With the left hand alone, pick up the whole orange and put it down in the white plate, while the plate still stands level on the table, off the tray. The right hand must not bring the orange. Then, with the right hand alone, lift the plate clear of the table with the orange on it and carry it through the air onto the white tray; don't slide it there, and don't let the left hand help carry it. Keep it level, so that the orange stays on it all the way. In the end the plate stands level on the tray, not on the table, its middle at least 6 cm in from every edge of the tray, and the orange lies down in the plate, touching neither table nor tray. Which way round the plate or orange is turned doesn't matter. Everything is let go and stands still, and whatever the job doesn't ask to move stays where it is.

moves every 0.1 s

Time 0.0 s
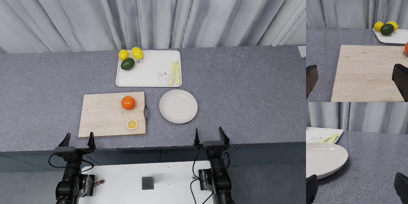C561 R560704328498508600600493502100 L413701323499507600600495501100

R500498501498500504494 L503497502498502500500
R499496501495500508494 L506493503495503501500
R498491503490502518483 L515485509489507502500
R497484504486503527486 L522473515485511502500
R496479507483505534476 L534464527481515505500
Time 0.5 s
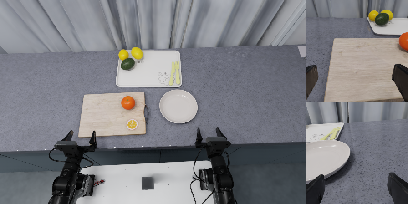C561 R559704329497521598599511501077 L417699326507523597600496494100

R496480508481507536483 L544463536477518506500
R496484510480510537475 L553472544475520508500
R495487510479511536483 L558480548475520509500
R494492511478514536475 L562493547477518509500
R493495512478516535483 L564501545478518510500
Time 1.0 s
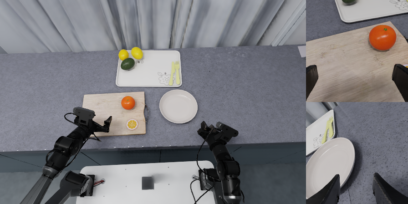C561 R557700332494548588581553477038 L438694344526558577595499469100

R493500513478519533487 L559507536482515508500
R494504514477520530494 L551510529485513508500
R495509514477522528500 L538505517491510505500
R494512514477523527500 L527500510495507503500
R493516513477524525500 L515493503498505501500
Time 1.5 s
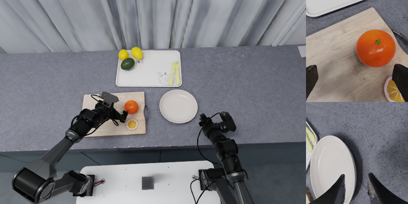C561 R554704337493572569543565437028 L454702355529575560590501456100

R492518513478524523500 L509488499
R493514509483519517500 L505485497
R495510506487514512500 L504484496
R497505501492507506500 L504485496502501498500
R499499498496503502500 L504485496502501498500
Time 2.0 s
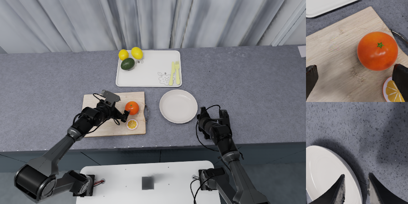C561 R551711341491583555515556419028 L455702355529576559589501455100

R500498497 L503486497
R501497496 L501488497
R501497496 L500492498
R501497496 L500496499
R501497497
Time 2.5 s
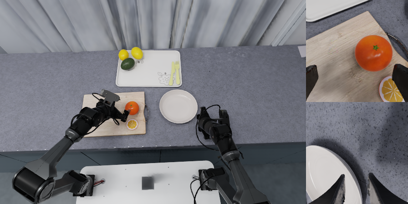C561 R551711341491584554514555417028 L456699354530574560589500454100

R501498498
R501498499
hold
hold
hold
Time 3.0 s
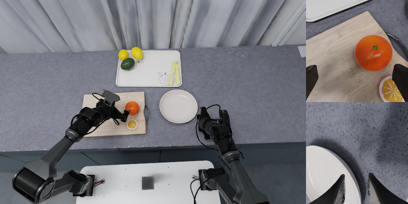C561 R551710340492584553515554417028 L456699354530574560589500454100

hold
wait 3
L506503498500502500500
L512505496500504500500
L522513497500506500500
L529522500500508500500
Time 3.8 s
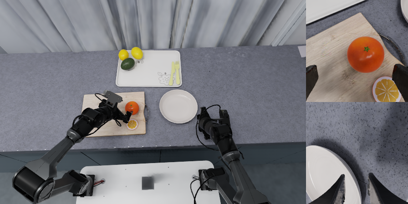C561 R551710340492584554515554417028 L461699354534573559587500450100

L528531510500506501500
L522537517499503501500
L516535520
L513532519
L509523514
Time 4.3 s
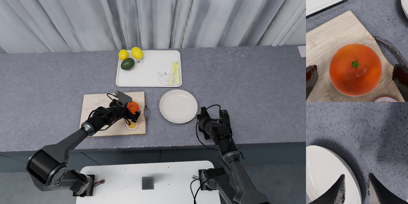C561 R551710340492584554515554417028 L469711359535574557585499448100

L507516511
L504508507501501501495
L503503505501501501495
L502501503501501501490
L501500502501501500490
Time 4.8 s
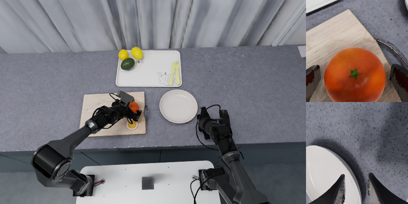C561 R551710340492584554515554417028 L470714361535574557585499448090

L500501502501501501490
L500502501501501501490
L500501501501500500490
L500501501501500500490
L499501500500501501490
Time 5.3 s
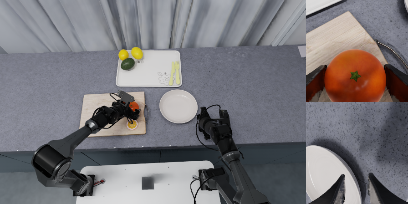C561 R551710340492584554515554417028 L470714362536574557585500447073

L499502500500501501490
L499502499500500501490
L499502499499500500490
L499502499499500500490
L499502499499500500495
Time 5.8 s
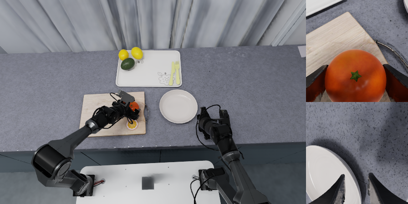C561 R551710340492584554515554417028 L470714362536574557584501446069

L499502499499499500495
L500497499499499500495
L501491500499499500505
L505480500
L508468500
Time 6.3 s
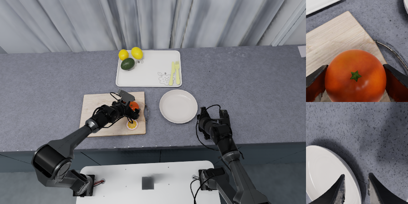C561 R551710340492584554515554417028 L471712361535575556585500447069

L509466501
L507470501
L504478500
L502484500
L502487500503501499500
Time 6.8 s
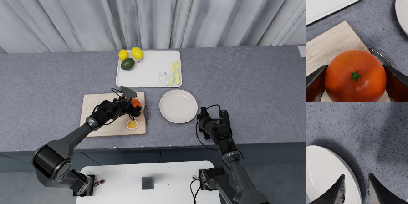C561 R551710340492584554515554417028 L473707362534576555585500447069

L502487500503501499500
L502487500503501499500
L502487500503500499500
L501489501
L500492501
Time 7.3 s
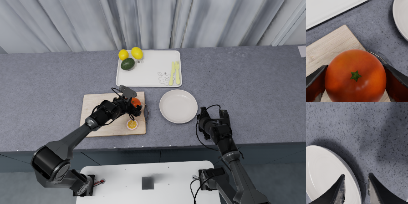C561 R551710340492584554515554417028 L473704362535575556585500447069

L500496501
hold
hold
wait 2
L509499500500502500500
L517499500500504500500
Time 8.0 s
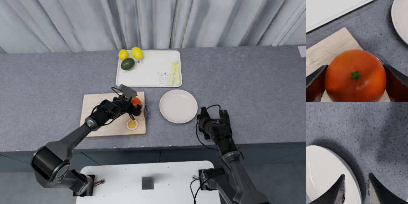C561 R551710340492584554515554417028 L475702362536574557584500446069

L540498501500509500500
L559501502499513500500
L577502502499517501500
L586502501498519501500
L585505501498518501500
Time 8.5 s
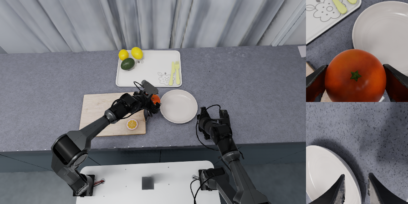C561 R551710340492584554515554417028 L501701365546574549572501431069

L581508500498516501500
L568515499499511500500
L558520498499506500500
L540517498499503499500
L527510499
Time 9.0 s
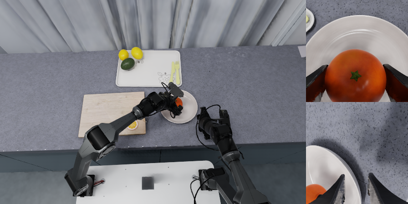C561 R551710340492584554515554417028 L527711365551576541562500422069

L512500500
L504492500
L500489501
L499488501
L499488501
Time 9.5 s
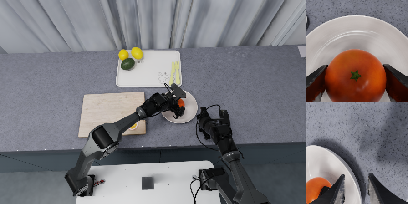C561 R551710340492584554515554417028 L529713365551576541562500422069

L499489500
L498490500
L499491500
L499492500
L499494499
L500497500
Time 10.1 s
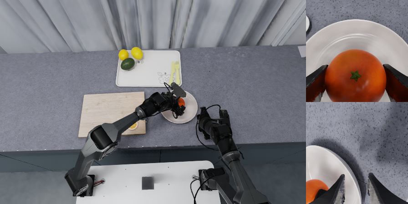C561 R551710340492584554515554417028 L529710365552575541562500422069

hold
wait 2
L503505501
L505508503
L507513505
L509519506
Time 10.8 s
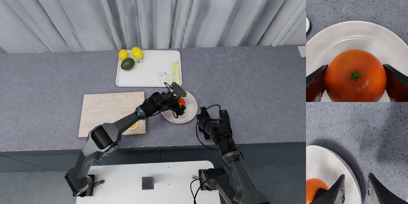C561 R551710340492584554515554417028 L530711366552575541562500422069

L507520505
L505516504
L504509503500500499529
L503506502500500499529
L502507501500500500518
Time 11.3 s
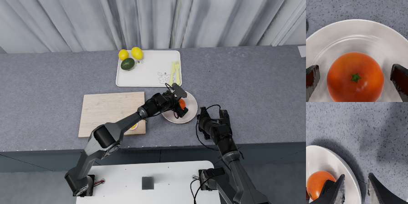C561 R551710340492584554515554417028 L531714367552575542563500422095

L501508500
L501508500
L501508500
L500507500
L498500498
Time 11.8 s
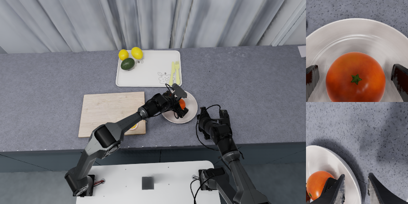C561 R551710340492584554515554417028 L531715367552575542563500422097

L497492497
L492476494
L488462490
L478446489501499498500
L471436489503498497500
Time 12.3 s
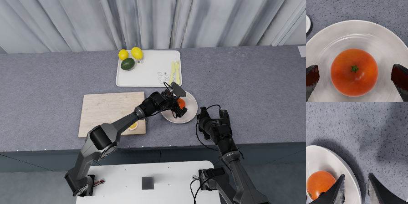C561 R551710340492584554515554417028 L529709364551575541562500422097

L458435491505496494500
L446440494506494493500
L435448494507493491500
L432452494509492490500
L430459489511491489500
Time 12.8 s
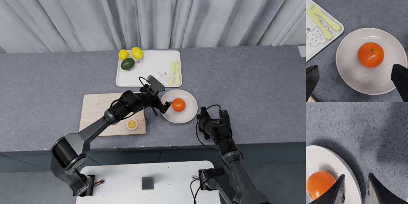C561 R551710340492584554515554417028 L505682360555565553570500428097

L430466485511491489500
R497500499500499500500 L429476480512491489500
R493500499500497500500 L430484478512491490500
R484500497500494501500 L431495475512490490500
R477500496500491501500 L433503474512490491500
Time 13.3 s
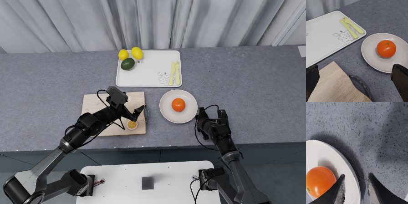C561 R550710340490584553517554418028 L476672349555547568578500437097

R472500495500489501500 L439512476511490492500
R470500494499489501500 L446517478511490493500
R476500496499491501500 L463517486508492495500
R482500498499494501500 L476515494505494498500
R490502499499497501500 L490511502502496500500
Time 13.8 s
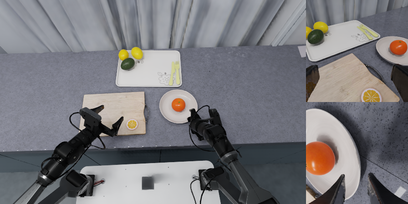C561 R540709338482583552529555422028 L454675337550530581585500447097

R495503499 L498509507
R497503500 L502508510
R497503500 L504508510
R498503500 L505508510
R498503500 L506508510
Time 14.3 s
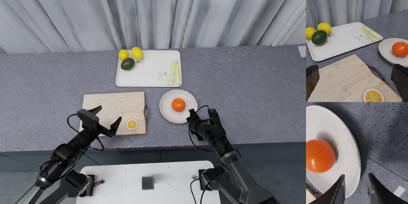C561 R539709338482584552530555422028 L452675336549527583586499449097

R498503500 L505508508
R499502500 L504506506
L503504504
L501501502
hold
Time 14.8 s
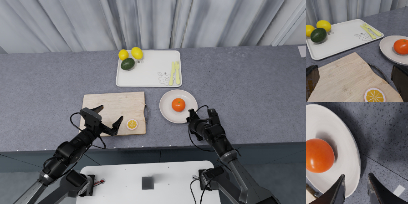C561 R539710338481584551530555422028 L453677338548530582586500449097

L500498500
L500498500
L500498500
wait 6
R499504502
R498507504
R496513508
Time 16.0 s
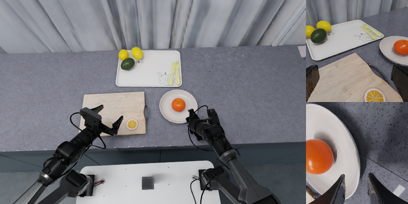C561 R538711338481584551529554421028 L453676338548530582586500449097

R495516511
R495517512500499500491
R496515511501499500491
R497511509501499500492
R497508507
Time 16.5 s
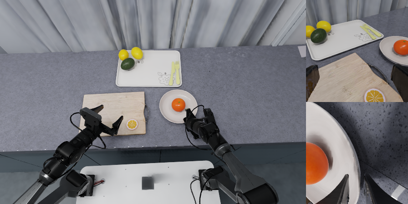C561 R536718342481584550529554421018 L453676338548530582586500449097

R498504504501499499493
R499501502501499499494
hold
hold
hold
hold
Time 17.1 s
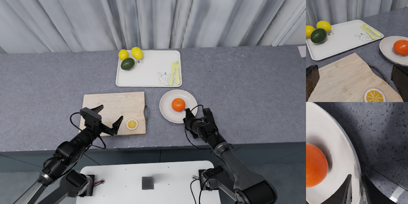C561 R536719343481584550529554421011 L453676338548530582586500449097

R501498500501500500489
R500498500501500500489
R500498500
R500497501
R500497501
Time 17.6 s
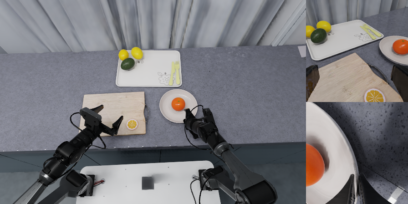C561 R536719343482585550530553421004 L453676338548530582586500449097

R500493501
R499489502
R499479504
R498469506
R498469506
R497474505
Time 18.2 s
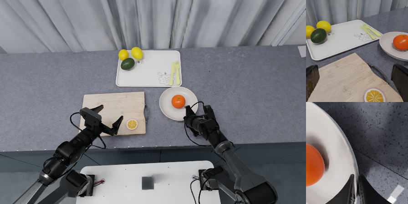C561 R536713344482585549530553420004 L453676338548530582586500449097

R498483503
R499489502
R499491502
R499492502
R499492503
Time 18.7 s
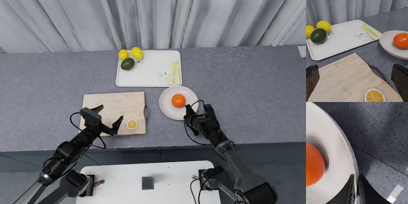C561 R536712344482585549530552420004 L453676338548530582586500449097

R499492503
R499493502
R499495501
R499498501
hold
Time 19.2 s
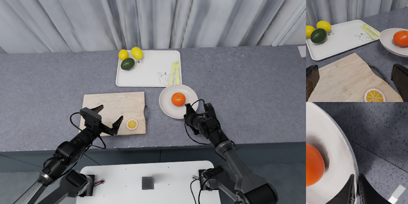C561 R535710344481584551530554421004 L453676338548530582586500449097

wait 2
R497499505
R495499510
R490498523
R485498534500500500497
R478495550501499501497
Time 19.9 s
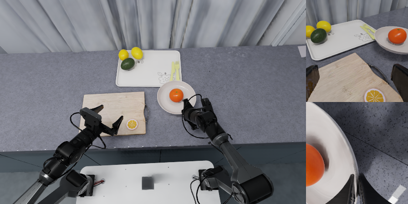C561 R532708352481585550530553421004 L453676338548530582586500449097

R472493561
R469491569503499501497
R467489572503499501497
R467488571504499501497
R469486569504499501497
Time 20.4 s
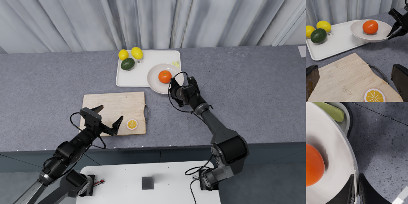C561 R520707378480584551531555422004 L453676338548530582586500449097

R474487557503499501497
R479485547503499501497
R486484530503499501497
R490482519503499501497
R495481507503500502497
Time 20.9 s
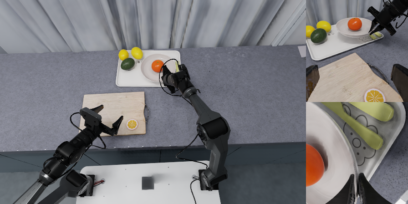C561 R511709398480584550532554422004 L453676338548530582586500449097

R498480501503500502497
R499480498504500502497
R500479497504500502497
R500479497504500502497
R500479497504500501497
R500480497504500501497
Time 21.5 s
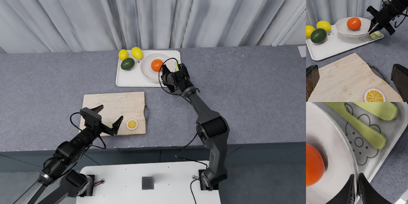C561 R510708398479584550532554423004 L453676338548530582586500449097

R500483498503500501497
R501490499
R501496500
hold
hold
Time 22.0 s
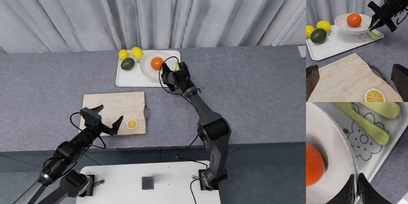C561 R510704398478583552532556424004 L453676338548530582586500449097

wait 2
R500505502
R499510504
R496520508499500500497
R494530511498500499497
R494535512
R495535510
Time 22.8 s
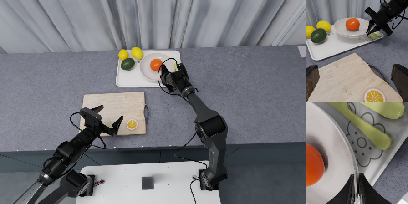C561 R509711401479584551532555423004 L453676338548530582586500449097

R496527508499500500497
R497523505
R498517503
R499514502
R499510501
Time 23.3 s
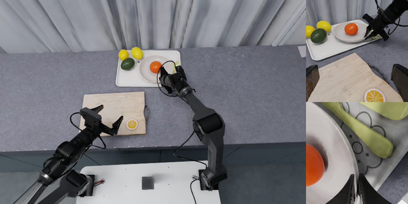C561 R508717402479584551532555423004 L453676338548530582586500449097

R499508500
R499507500499500500517
R500506499499500500517
R500506499499500500512
R500507498
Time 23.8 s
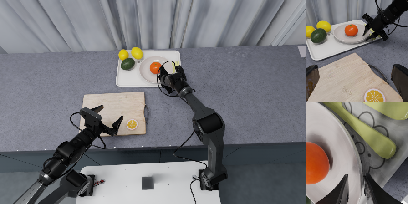C561 R508717403479583552532556423019 L453676338548530582586500449097

R500508498
R501507497
R501507497
R501503496
R501498495
R504488490
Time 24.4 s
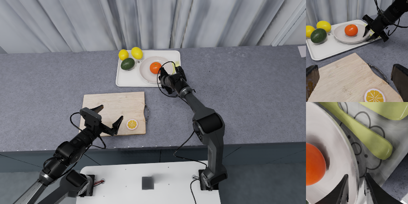C561 R508718402479584551532555423019 L453676338548530582586500449097

R506479484
R510467474
R512460468
R515458462
R516459460
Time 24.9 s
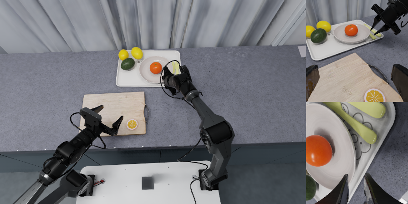C561 R513704392479583552532556423019 L453676338548530582586500449097

R513469467
R510480475
R506493486
R503501492
R501505496
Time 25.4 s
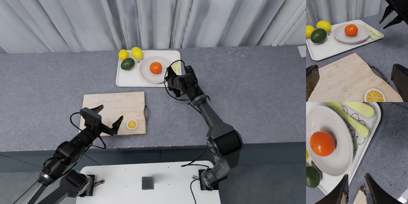C561 R515695385479582552532557424019 L453676338548530582586500449097

R500506497
R501505498
R501504498
R501504498
R500503499
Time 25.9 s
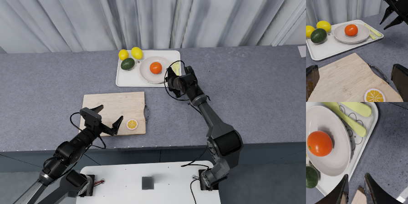C561 R516696384479583551532555423019 L453676338548530582586500449097

R500502500
R500502500
hold
hold
hold
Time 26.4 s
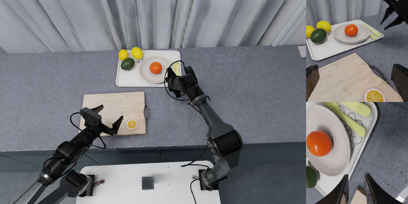C561 R516696384479583551532555423019 L453676338548530582586500449097

hold
hold
hold
hold
hold
